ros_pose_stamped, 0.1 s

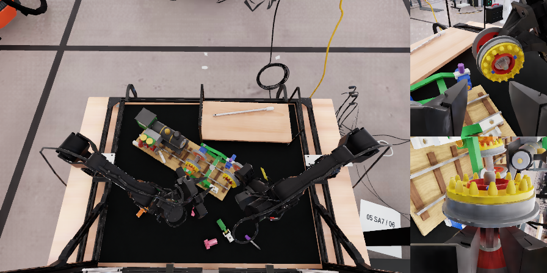R -52 -101 152, 59 61 -54, 40 35 84, 16. L -89 9 182, 51 -81 -29, -86 -52 -5, 35. Camera -297 6 1043, 41 1 -91, 1 -100 -1
right_pose: {position: {x: -0.0519, y: -0.1012, z: 0.1517}, orientation: {x: 0.347, y: 0.805, z: 0.450, w: 0.171}}
right_gripper: {position: 0.0159}
left_pose: {position: {x: -0.0890, y: 0.0088, z: 0.1825}, orientation: {x: 0.691, y: -0.408, z: 0.529, w: 0.276}}
left_gripper: {position: 0.0350}

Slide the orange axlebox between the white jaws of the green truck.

right_pose: {position: {x: -0.0534, y: -0.0984, z: 0.1463}, orientation: {x: 0.336, y: 0.814, z: 0.445, w: 0.163}}
right_gripper: {position: 0.0000}
left_pose: {position: {x: -0.0943, y: 0.0213, z: 0.1793}, orientation: {x: 0.704, y: -0.403, z: 0.518, w: 0.271}}
left_gripper: {position: 0.0338}
